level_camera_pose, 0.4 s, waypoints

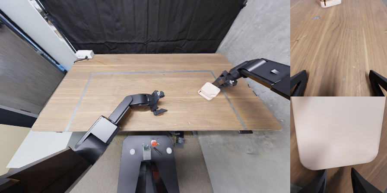R 505 468 362, -32 95 5, -63 -25 74, 38. L 120 486 226, 88 46 12, 14 0 -99, 99. Base. Camera 507, 0 87 50, 100 0 0
R626617340468595505437475574038 L530622306588546512514500401099 B500500500

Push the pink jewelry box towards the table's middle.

R624618340468595506438475574038
